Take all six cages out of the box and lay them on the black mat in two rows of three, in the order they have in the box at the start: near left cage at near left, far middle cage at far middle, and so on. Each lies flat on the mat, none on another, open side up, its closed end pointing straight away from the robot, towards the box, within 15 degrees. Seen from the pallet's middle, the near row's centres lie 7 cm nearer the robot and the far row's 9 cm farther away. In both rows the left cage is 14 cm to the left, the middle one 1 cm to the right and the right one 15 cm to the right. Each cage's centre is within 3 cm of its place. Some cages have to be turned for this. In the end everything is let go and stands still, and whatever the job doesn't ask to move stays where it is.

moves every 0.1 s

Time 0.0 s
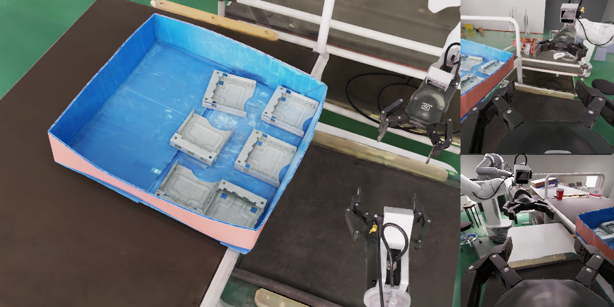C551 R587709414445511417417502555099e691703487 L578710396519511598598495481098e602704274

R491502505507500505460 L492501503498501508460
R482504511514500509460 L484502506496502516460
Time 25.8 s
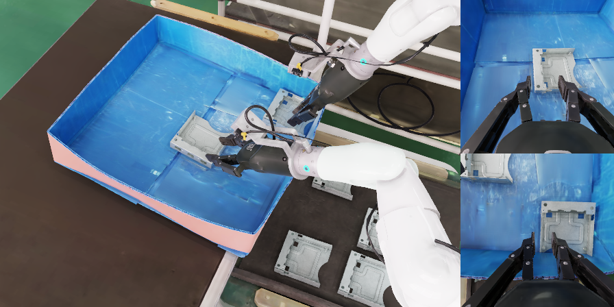C551 R539732460456588519540500592027e632636460 L491729434429550550554493584048e572675331

R499499502 L501504500
R499499502 L502503500
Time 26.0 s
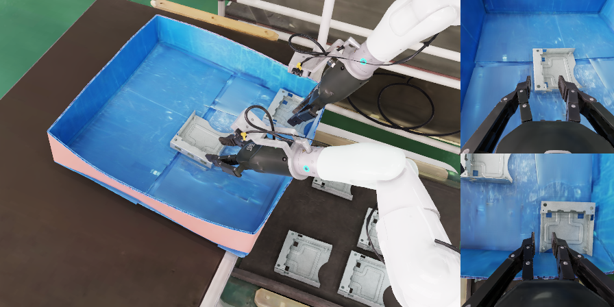C551 R539732460456588519540500592027e632636460 L491729434429550550554493584048e572675331

L502503500
L501503500
L501503500
L502503500
L501503500
L501503500
L501503500
R497509500500501501500 L493509501499499499500
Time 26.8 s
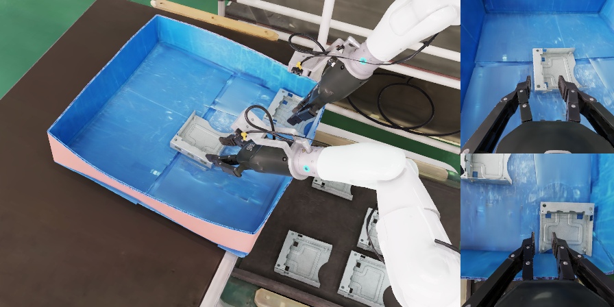C551 R538732461455587519541501591027e632636460 L490730434429551549554493584048e572675331

R495519500499501502500 L484514502498498498500
R494523499500500500500 L482517507
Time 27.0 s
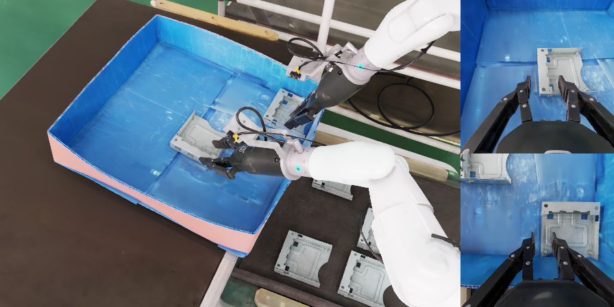C551 R537737461454587519541502591027e631639460 L486732434429552548552494585048e573675334

R492520500502501499500 L483516512
R490516500 L487516513
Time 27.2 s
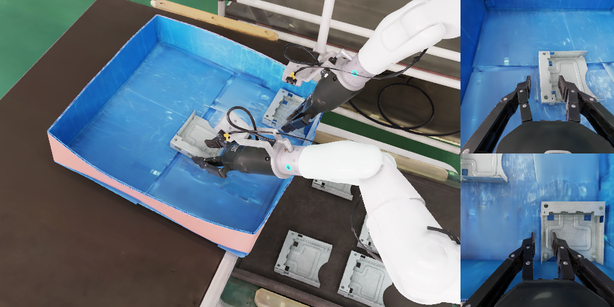C551 R536741461455587520542501591027e629641459 L482734436429552547552494585048e574676337

R492514501e493517500 L489516510
R495510504e496515503 L493512509
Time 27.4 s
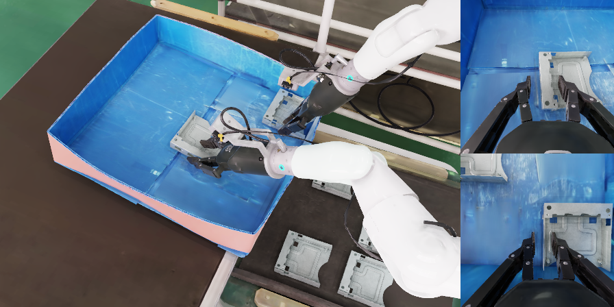C551 R534743461455587521542500591027e628644459 L479737438429552547552494585048e574677339

R497508502 L496509507
R498504501500500500473 L500506505499500500460
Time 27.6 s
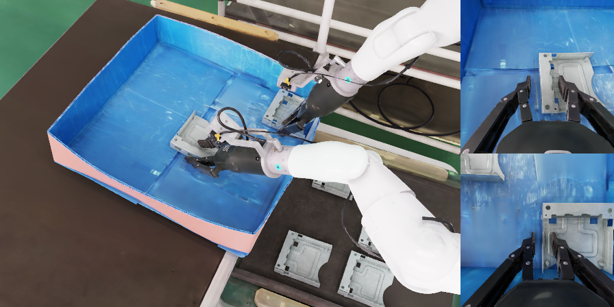C551 R534744462455587521542500591022e627646459 L478738439429552547552494585042e575677341

R499501499500500500473 L502505502499500500460
R500501498500500500485 L502504501499501500465
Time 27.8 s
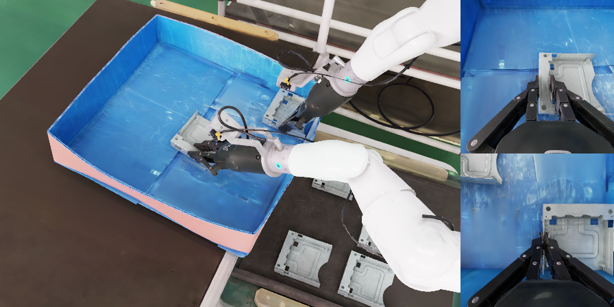C551 R533744462455587521543500590002e627646459 L478738440429552547552495585019e575678342

R500501498 L502504500500500500482
R500501498 L501504500500500499482
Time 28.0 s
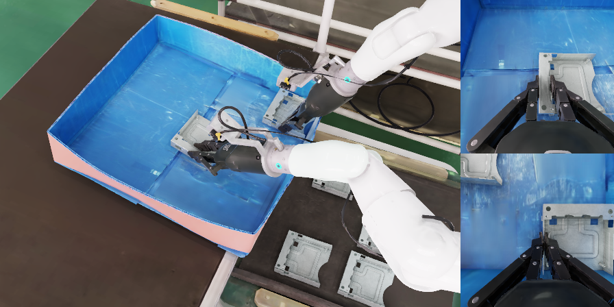C551 R533744462455587521543500590002e627646459 L478738440429552547553494585019e575678342

R500501498 L502505499499501499482
R498496497 L501498499
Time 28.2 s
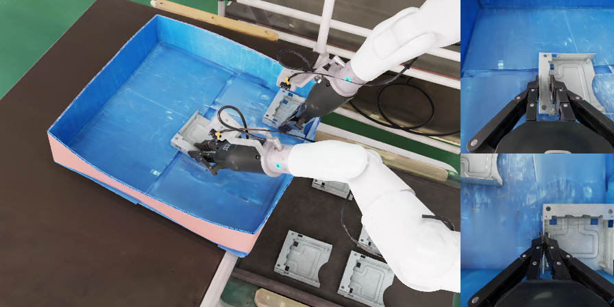C551 R533744462455587521543500590002e627646459 L478738440429552548553494585019e575677342

R495491496500499501500 L501493499
R491484494499498502500 L501483499
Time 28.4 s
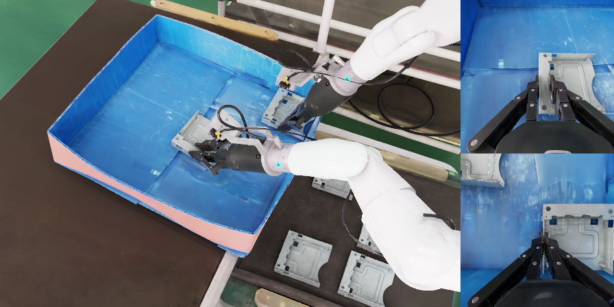C551 R532743461454587521542501591002e627645458 L479737439430553547553494585019e575676342

R488479494499498503500 L500474500500501500490
R488472492499498504500 L507467500499505500490
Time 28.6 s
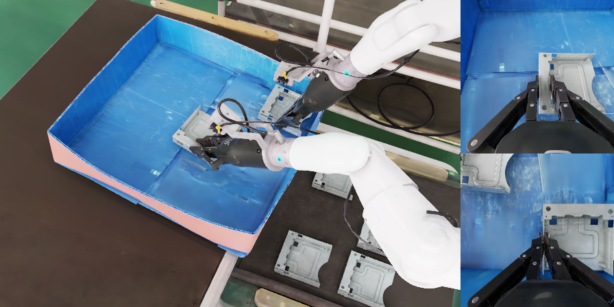C551 R530738461452586519541502591002e628644458 L480732440431554549555495583019e574672340

R490469489499496504500 L514464499499508499490
R494471489500496503500e505493503 L515469497499507499490
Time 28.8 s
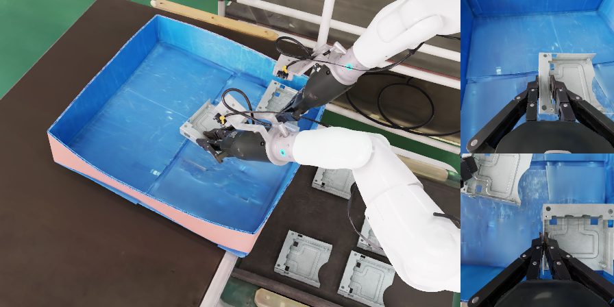C551 R528732458449584517538504592002e629641458 L484726440435556552560495580019e573668337

R500475492500496502500e505495503 L513475495499506499490
R501487496 L508487497499504500490
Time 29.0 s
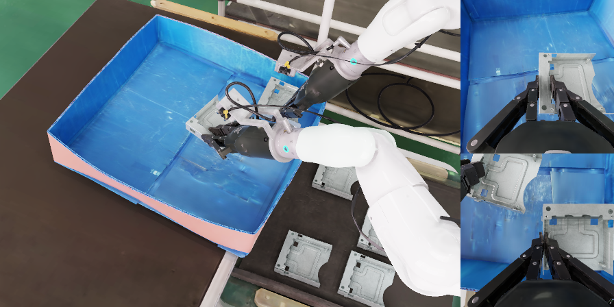C551 R528728457448584516536504593002e629641459 L487723440438557554563495577019e572665334

R500495500 L500493498
L499499499
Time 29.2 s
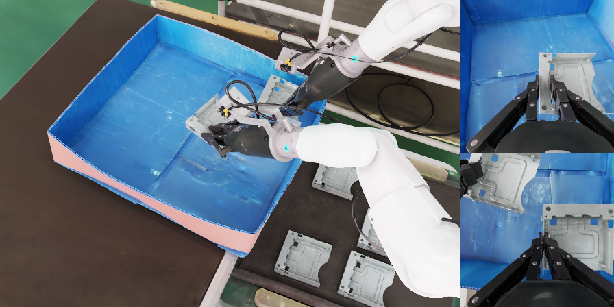C551 R528727457448584516536504593002e630640459 L487721439438556554563495577019e572664333

hold
hold
R504488499 L510497491498504499490
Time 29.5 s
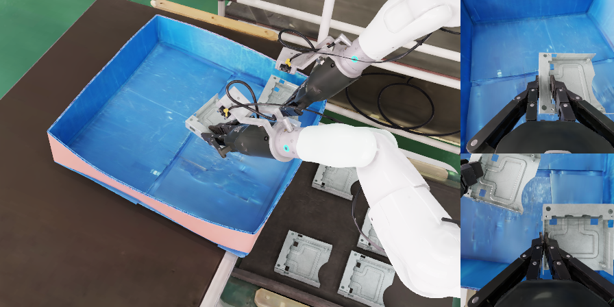C551 R529727457448584516535504593002e630640459 L488722439439557555565496576019e572664332

R508477498499499501500 L521494483495509498490
R515467498497499501500 L529487473494513498490
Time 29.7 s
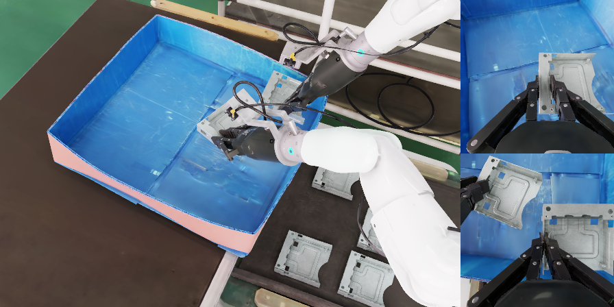C551 R531721456447584514534505594002e632637460 L495722436445561557572498570019e572661327

R524465500497499499500 L534482468494515498490
R536471498496499497500 L543480466495517498490
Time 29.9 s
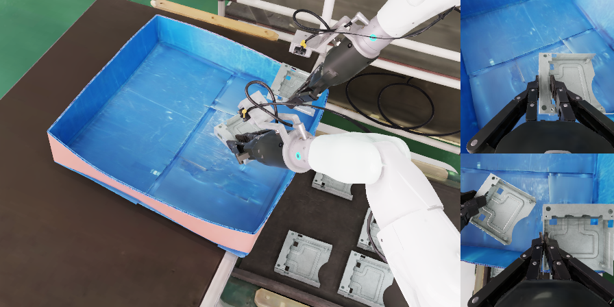C551 R537714456448585512534507594002e636633463 L504719430454565561580501560019e572658318

R546478495495498496500 L548479466496519499490
R555492495494498493500 L553480471497521499490
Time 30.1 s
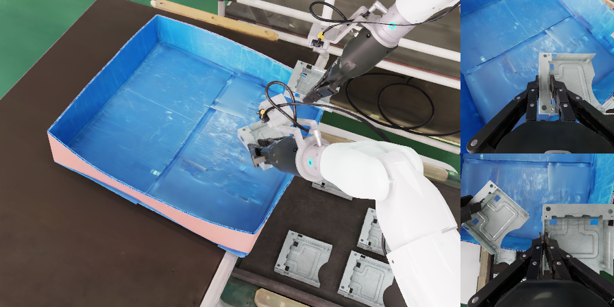C551 R547711455452587508532509594002e642630466 L516715425465567565589502545019e573656310

R558499494494499491500 L555482475498521499490
R559512491494499489500e524489512 L559487482499521499490
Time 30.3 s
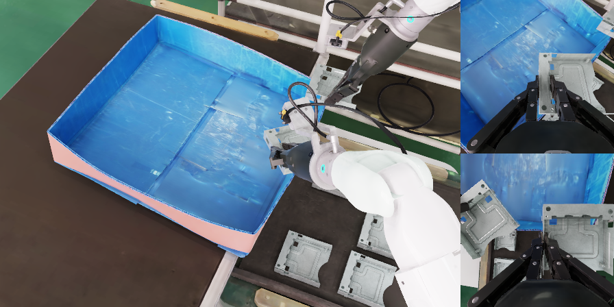C551 R559712453458591504532511594002e646628469 L529712421476568569595503530019e574655304

R556519490495499489500e522491510 L561493486499522500490
R550530490495500489500 L555506490499521501490
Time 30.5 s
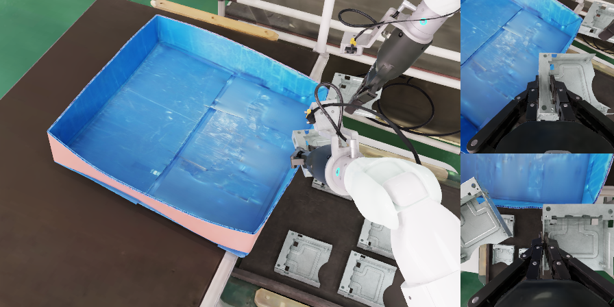C551 R570717451465594500532512594002e650627471 L541711419487569572599504513019e575656300

R545538490495500488500 L548516494499520500490
R540546491496500487500 L538535499498518500490
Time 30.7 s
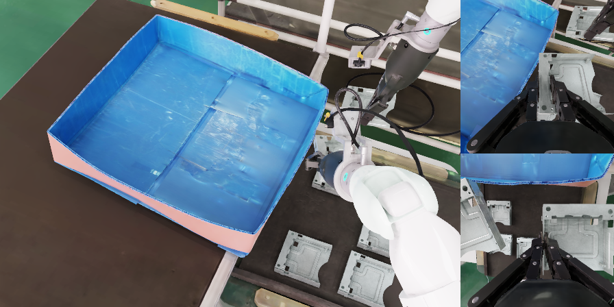C551 R579725449474597497533512594002e650630473 L550715418497569572600506498019e575659300

R536549491496500487500e495509503 L529546505498515500490
R531552490497500488500e492510500 L523560510497513500490
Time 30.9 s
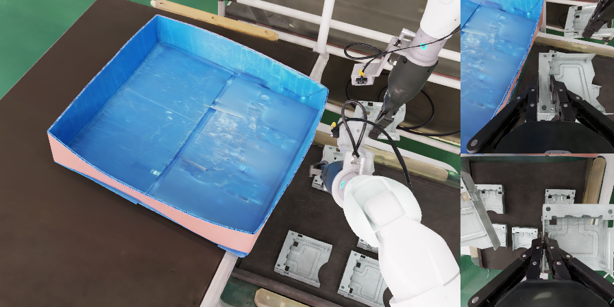C551 R587736447483598495535511593002e649632474 L555725419503571571599508487019e574665301

R526553490497501489500 L518565514496512501490
R524555488498500489500 L512569517496510502490
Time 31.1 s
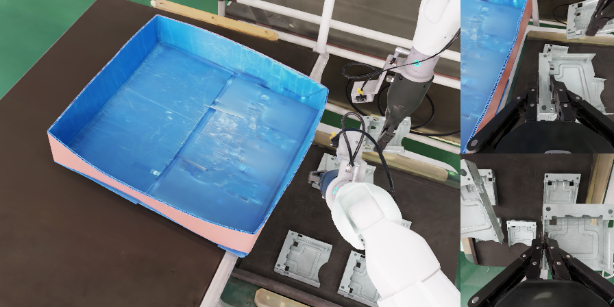C551 R592747445491599493536510593002e646637474 L556738421507573568597510479019e573671306

R523555489499501490500 L510569519497509502490
R520555489499500491500 L505567522497507502490
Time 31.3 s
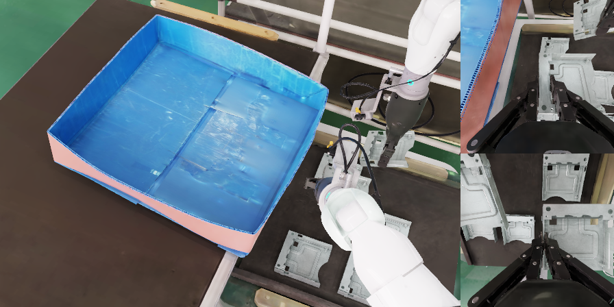C551 R597758443498600492537508593002e642642474 L556751424509574566595513473019e573677311

R518555490500500492500 L502566524496506502490
R514550491500501494500 L501556527497505501490
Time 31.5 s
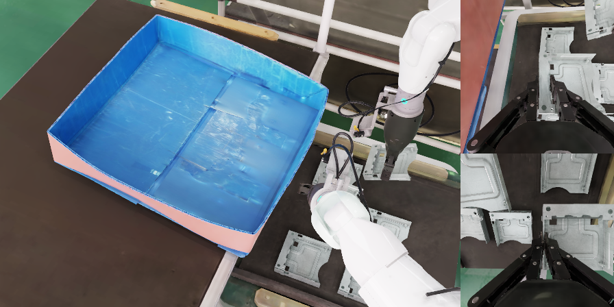C551 R600769441503600492538506592002e638649473 L555764429509576564594515469019e573682319

R512545491500500496500 L501549528498503500490
R510537493 L500539526
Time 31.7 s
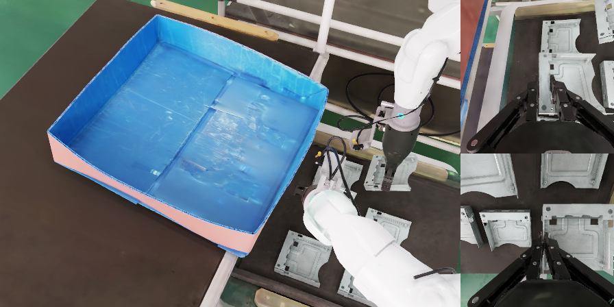C551 R603778439506599492539505592002e636654472 L553773433509577563593515467019e574686327

R509532494500499498500 L500532524499500500490
R507524496 L501525515499500499490
